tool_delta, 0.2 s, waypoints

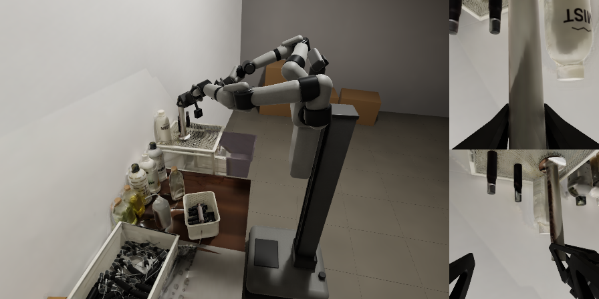R -66 596 1416, -80 58 -10, 12 -1 -99, 89. L -232 605 1316, -65 57 50, -61 -1 -79, 30. Camera 982, 0 56 83, 100 0 0

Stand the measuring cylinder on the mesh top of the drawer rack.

R500500500500500500501 L501494504499500500470
